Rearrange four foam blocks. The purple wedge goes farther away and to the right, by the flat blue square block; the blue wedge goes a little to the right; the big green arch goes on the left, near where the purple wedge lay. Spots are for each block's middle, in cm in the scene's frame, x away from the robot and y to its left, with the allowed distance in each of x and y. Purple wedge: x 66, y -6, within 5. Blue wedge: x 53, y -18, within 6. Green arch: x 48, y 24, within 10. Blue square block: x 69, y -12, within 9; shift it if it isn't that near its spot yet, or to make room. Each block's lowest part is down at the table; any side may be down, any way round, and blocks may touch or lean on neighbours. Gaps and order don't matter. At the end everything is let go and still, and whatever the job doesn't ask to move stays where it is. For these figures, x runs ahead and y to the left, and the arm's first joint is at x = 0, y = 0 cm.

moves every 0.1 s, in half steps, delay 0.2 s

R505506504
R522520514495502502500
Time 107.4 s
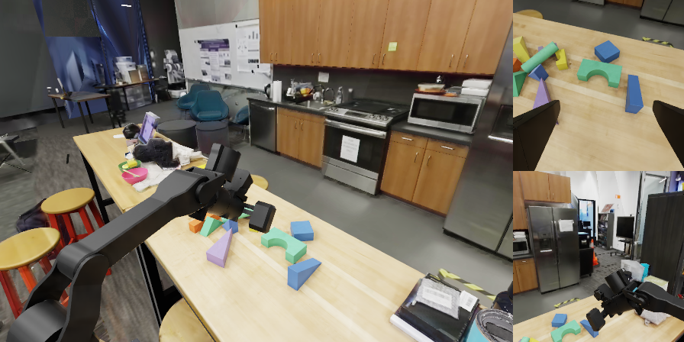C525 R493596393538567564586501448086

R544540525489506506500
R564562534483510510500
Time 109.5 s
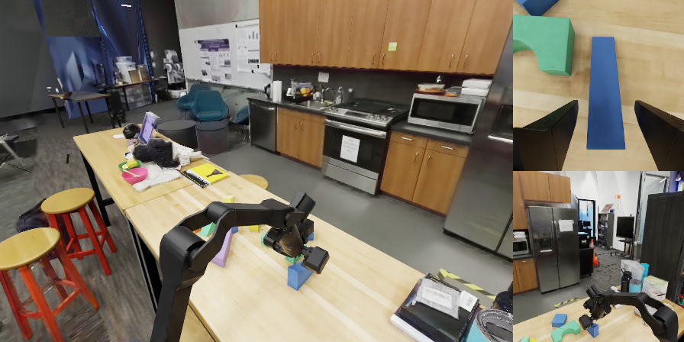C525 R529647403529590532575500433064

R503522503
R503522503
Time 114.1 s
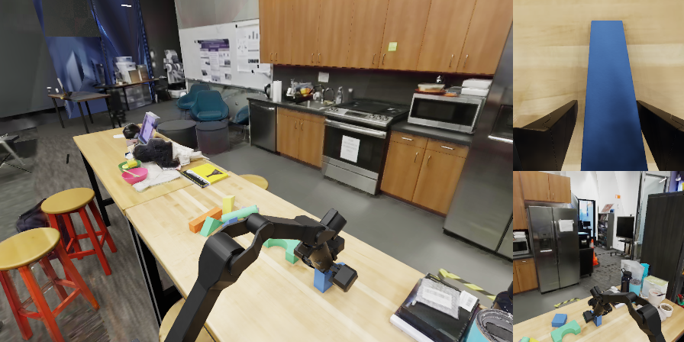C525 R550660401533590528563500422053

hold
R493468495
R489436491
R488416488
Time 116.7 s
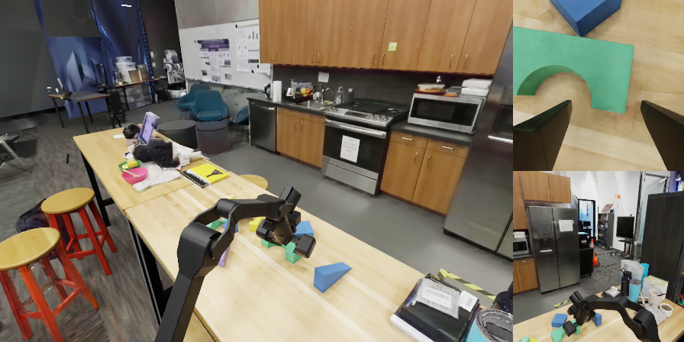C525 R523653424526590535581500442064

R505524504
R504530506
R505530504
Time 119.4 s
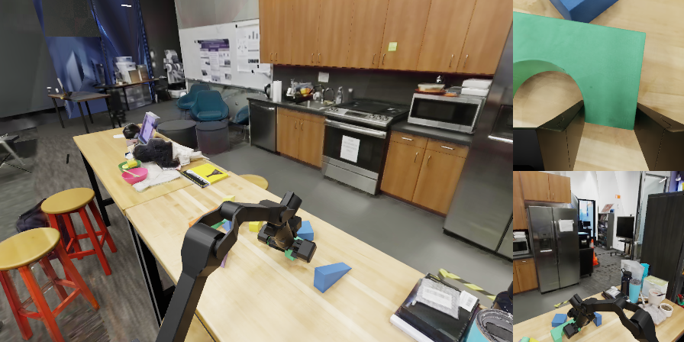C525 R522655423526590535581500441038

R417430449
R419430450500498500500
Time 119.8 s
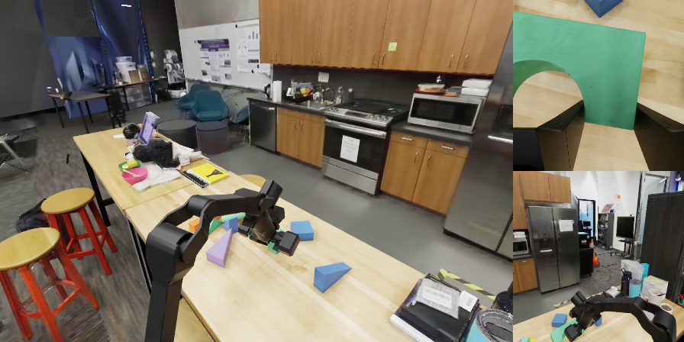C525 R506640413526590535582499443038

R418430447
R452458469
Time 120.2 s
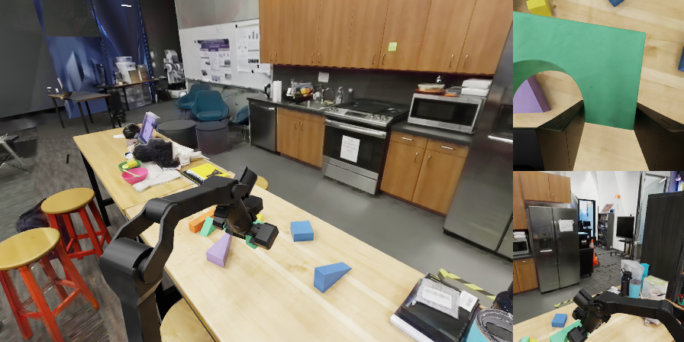C525 R491626405524590536583500444038

hold
hold
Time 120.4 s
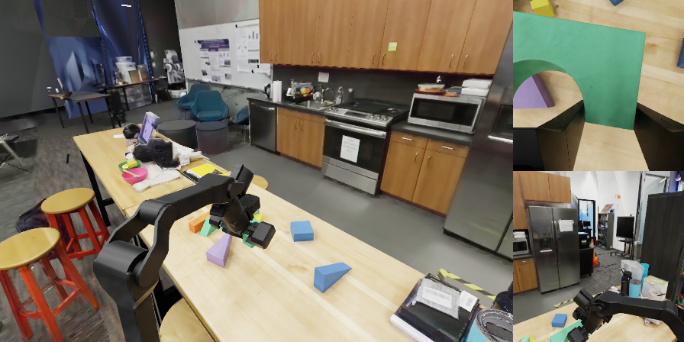C525 R491627405525590536583500444038

hold
R490506509
R462520532499498502500
R426540555
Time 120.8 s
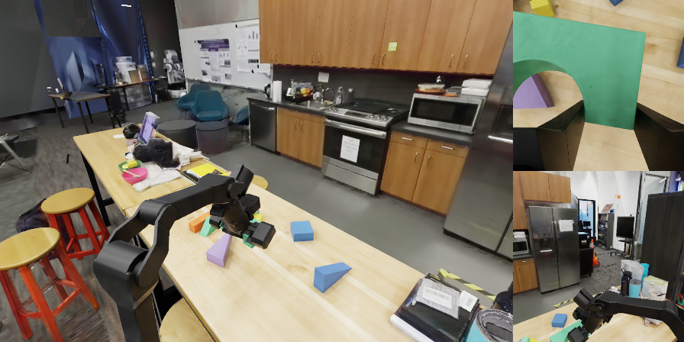C525 R491627405525590536583499444038

R391552575498498504500
R360564577
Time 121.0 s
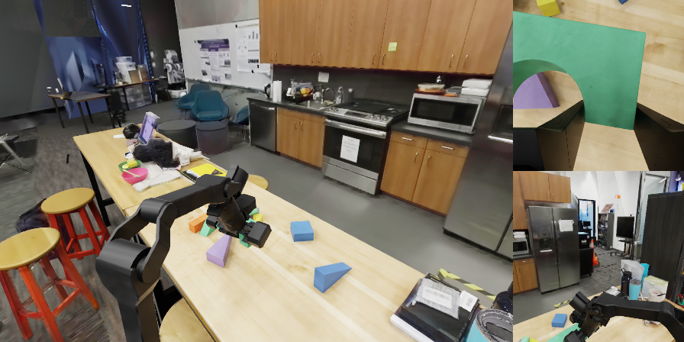C525 R484631410524590535584500445038

R342572569499498502500
R336568553
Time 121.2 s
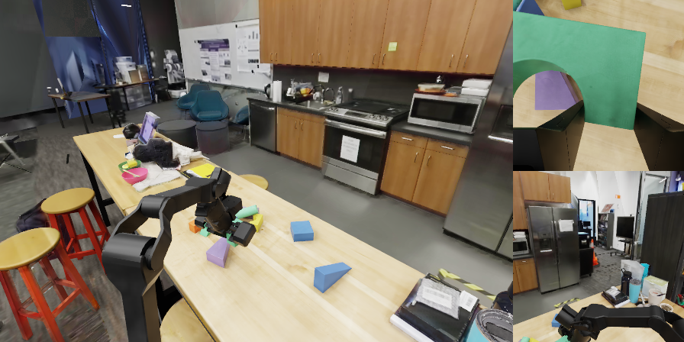C525 R470637418523591535584499446038

R349562537504498502500
R377550519
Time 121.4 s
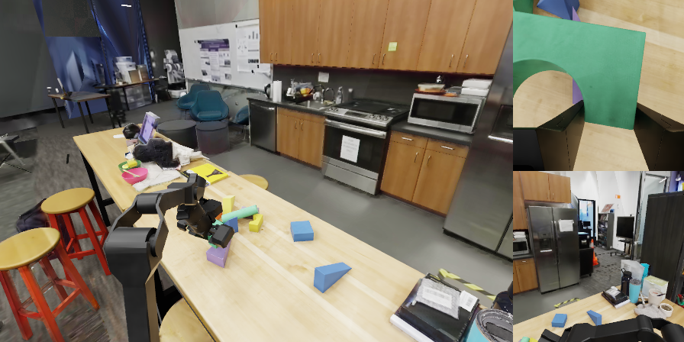C525 R454644424523591535585499447038

R424532509
R471514503
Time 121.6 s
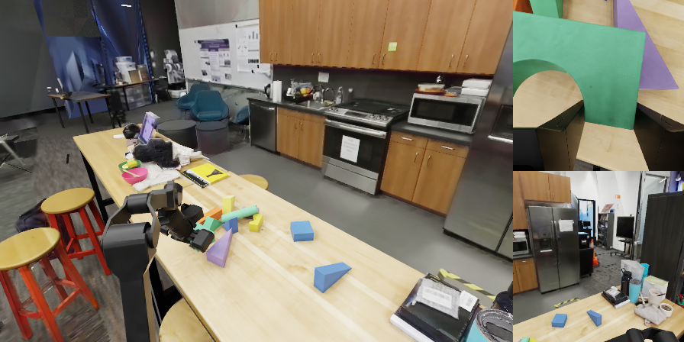C525 R440650426522590536585500447038

hold
hold
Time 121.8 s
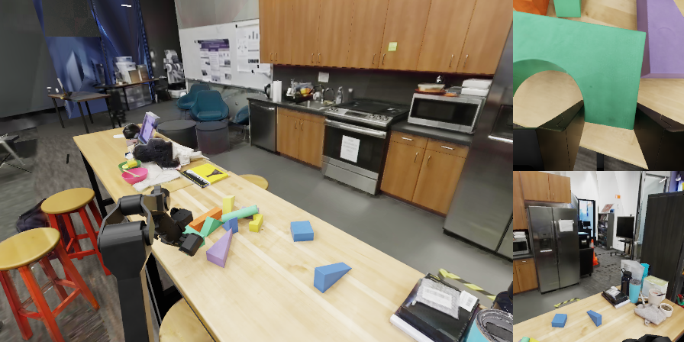C525 R436652426523590536585500447038

hold
hold
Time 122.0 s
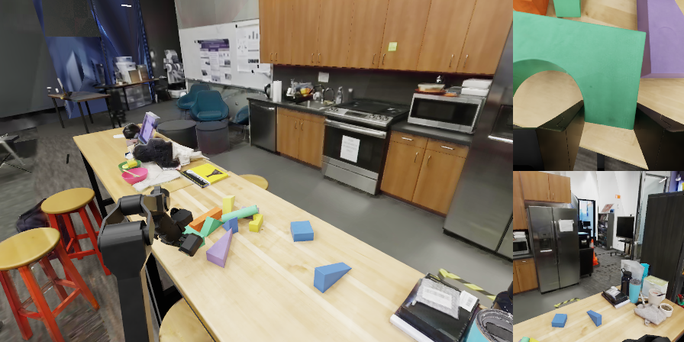C525 R437652426523590536585500447038

hold
R504510506
R504520511503498499500
R507526514
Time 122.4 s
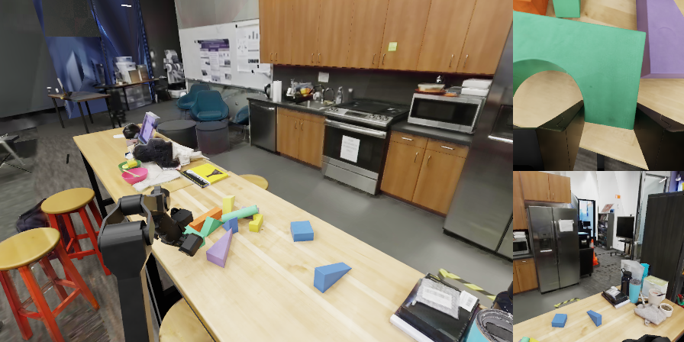C525 R437652427523590537585500447038

R508528512
R508526512
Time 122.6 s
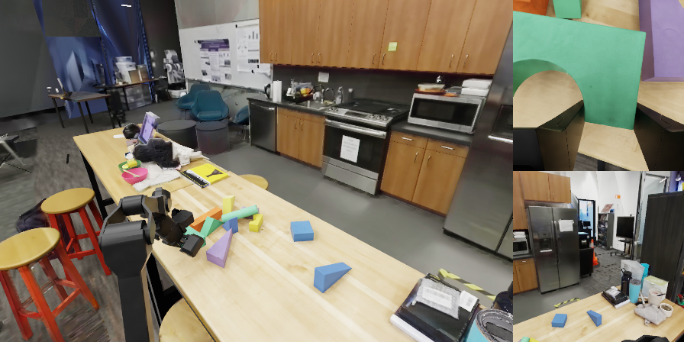C525 R438655428523590538585500448038

R508526512
R508528512
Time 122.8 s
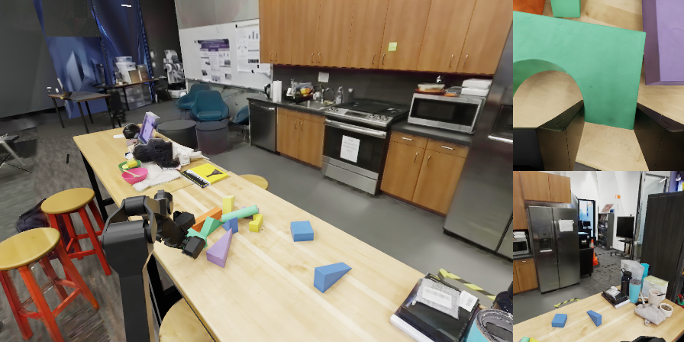C525 R438657429523590538585500447038

R506528511
R505520509
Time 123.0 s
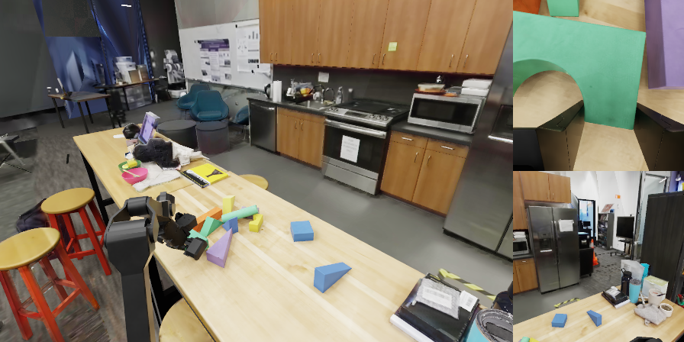C525 R439660430523590537585500447038

R503508503500500500517
R500502500500500500517
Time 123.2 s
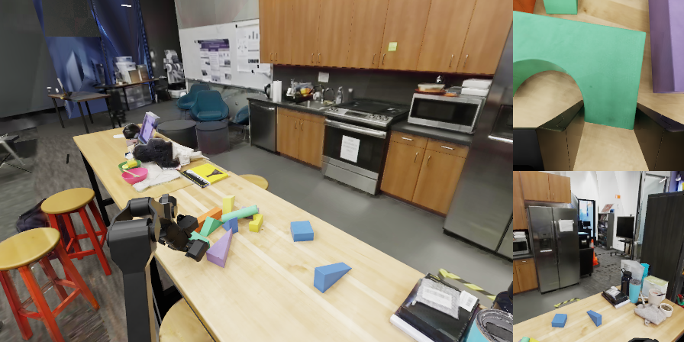C525 R440662431523590537585500447042

R501502498500500500509
hold
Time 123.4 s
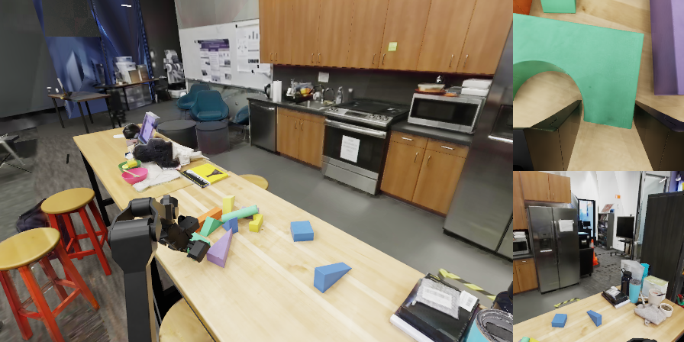C525 R440662431523590538585500447057

hold
hold
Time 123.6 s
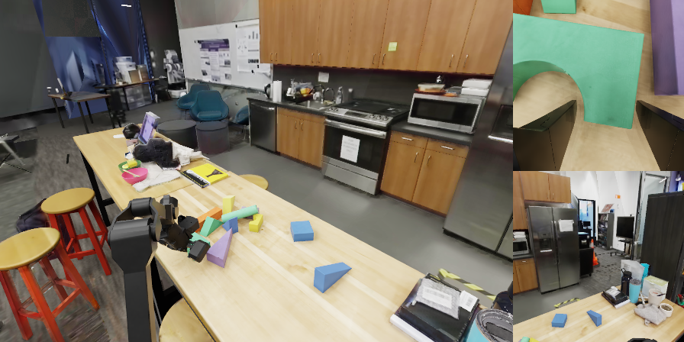C525 R440662431523590538585500448055

hold
R497464492
R494426484
R522420483505500498495
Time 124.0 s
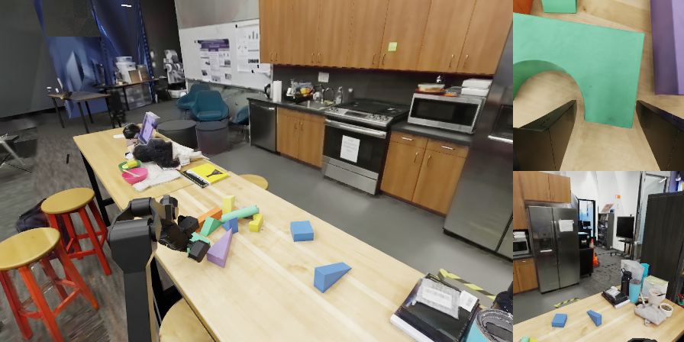C525 R440661431523590538585500448055

R555436482509498495495
R574448480507498494495
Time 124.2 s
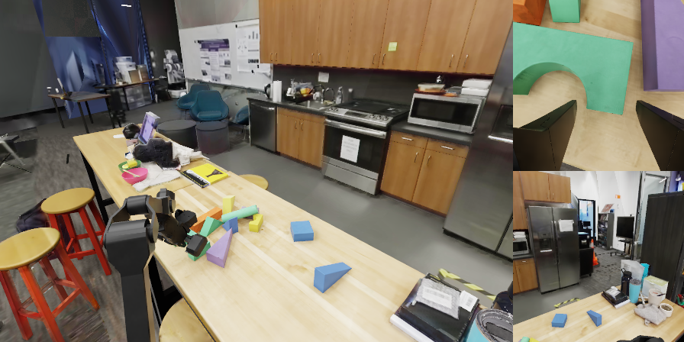C525 R440651429523589539585500448052

R572446479508496492495
R571446481509496493495
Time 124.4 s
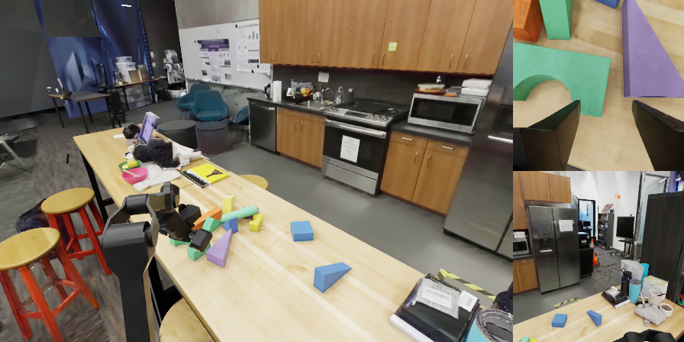C525 R448646427525587542586500448049

R572446479509498493495
R573444481509498493495
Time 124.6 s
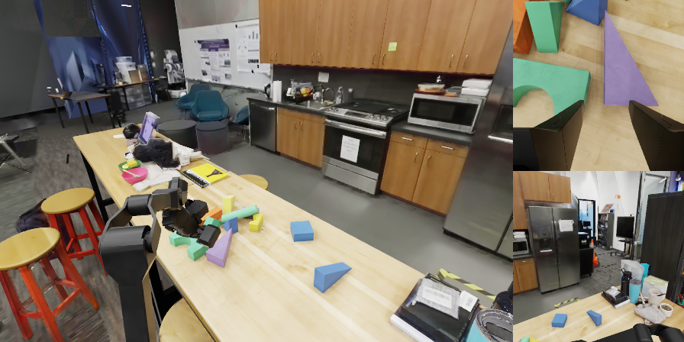C525 R457639425527585545587500450042

R571444481509496495495
R542468490505498498500
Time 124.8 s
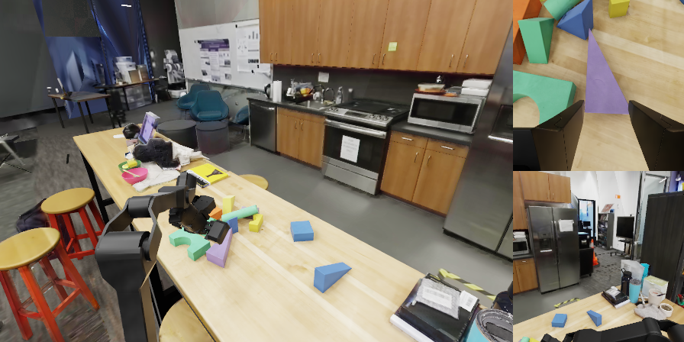C525 R465633423528583549587500450036

R511490496503498499495
R496502500
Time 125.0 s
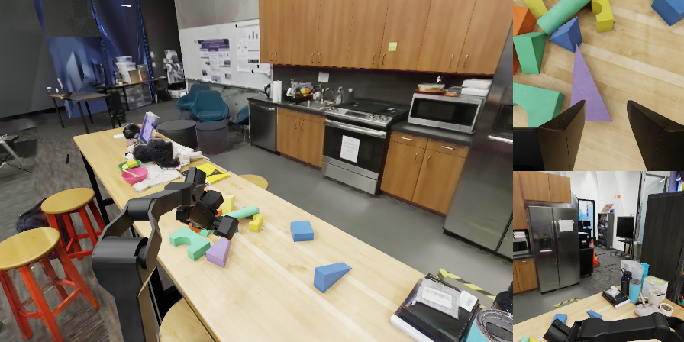C525 R469630422528582550588500452035

hold
hold
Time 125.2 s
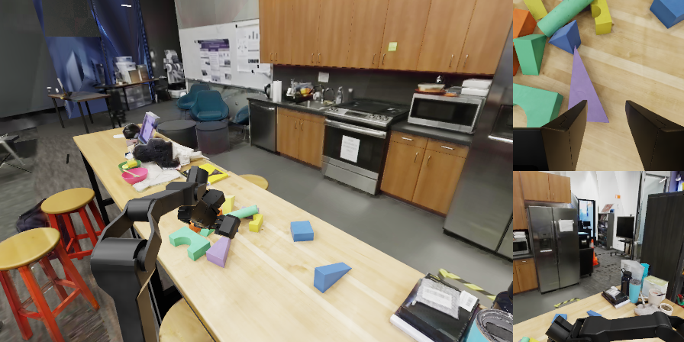C525 R468630422528582550587500451032

hold
hold
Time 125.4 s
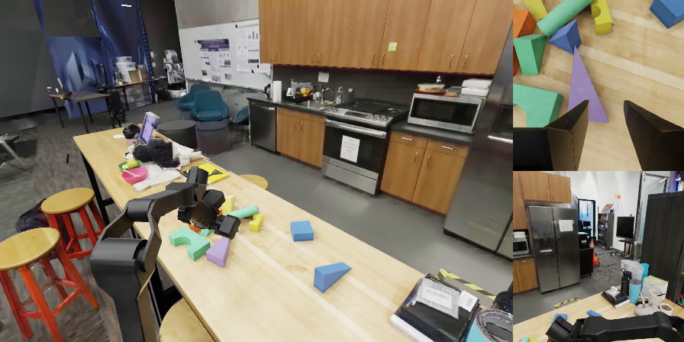C525 R468630422528582550587500451032

R507500509
R525506533503504497500
R554510562511508496500
R580518587513510495500
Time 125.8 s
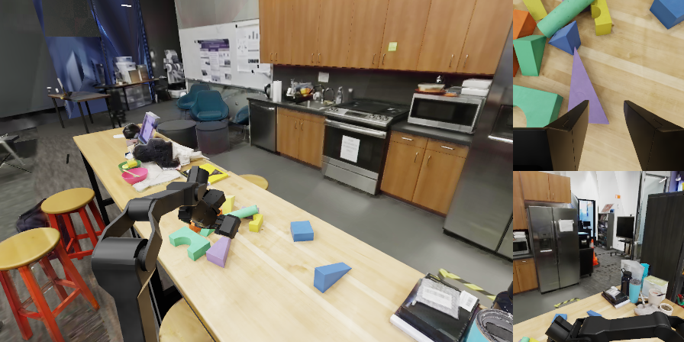C525 R470630425529581551587500451032

R603528601515512491500
R620538601517512490500
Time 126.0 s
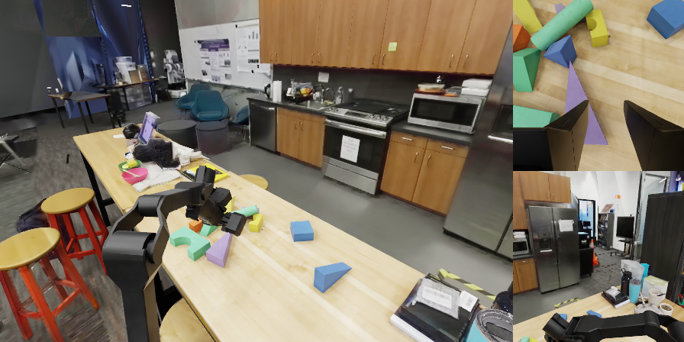C525 R480633436533577554585501447032

R634546594518514488500
R642552580516514487500
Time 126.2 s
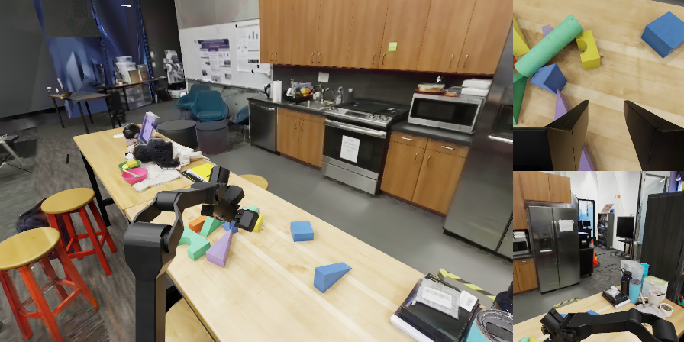C525 R489637444537574556583501444032

R634556564514512487500
R618552544512512488500
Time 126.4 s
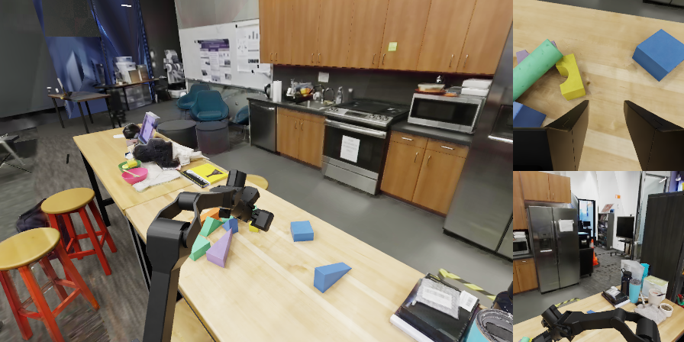C525 R503642452543569558580501440032

R590542528510508491500
R555526515507504494500
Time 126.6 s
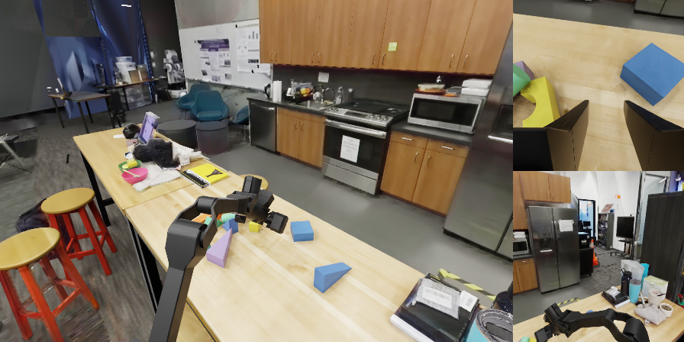C525 R516648457548564559577500437032

R522510505
hold
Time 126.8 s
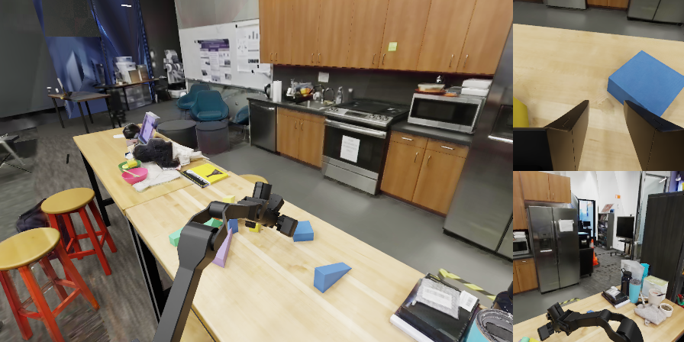C525 R522652458551561560576500435032

hold
hold
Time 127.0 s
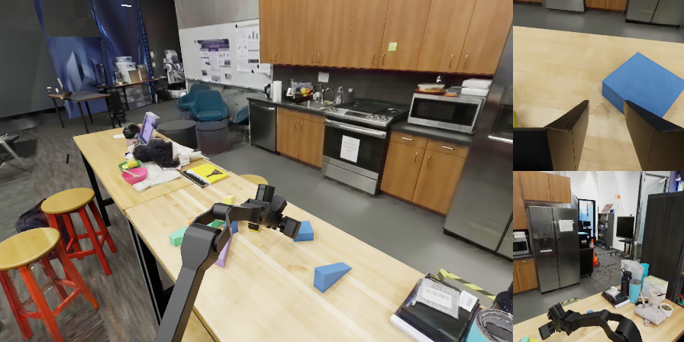C525 R522652458551561560576500435032

hold
hold
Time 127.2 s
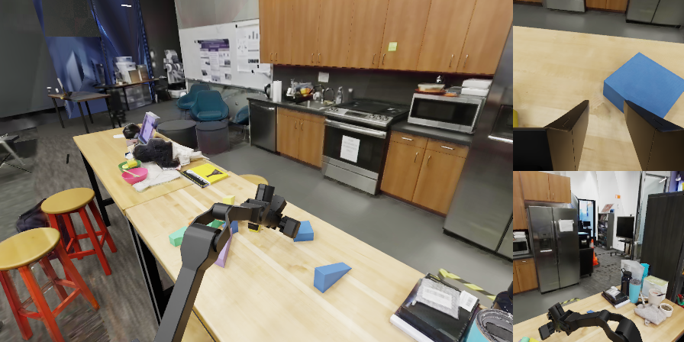C525 R522652458551561560576500435032

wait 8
R503512503500500500467
R503522508499500502467
R508528508499502502481
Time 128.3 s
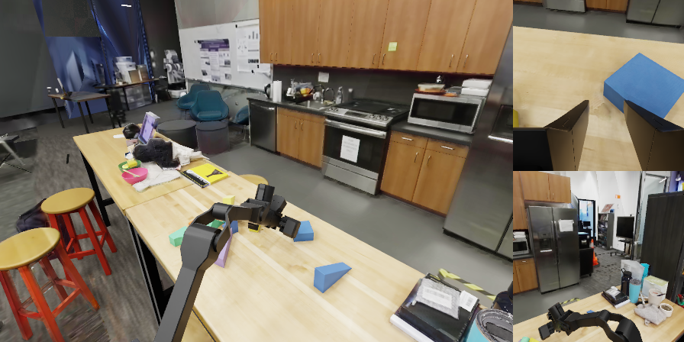C525 R522652459551561560576500435018

R508528508
R507528509
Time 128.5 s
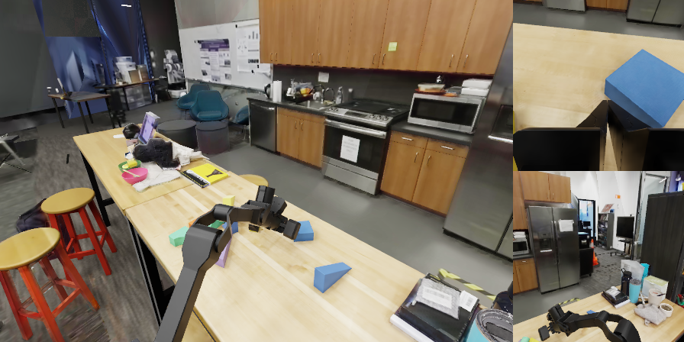C525 R523656460551562560576500435000

R507528509
R505524509
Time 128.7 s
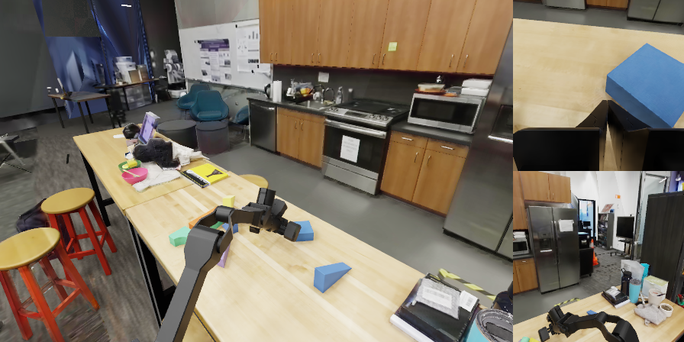C525 R523658460551562560576500435000

R516510503
R526502500
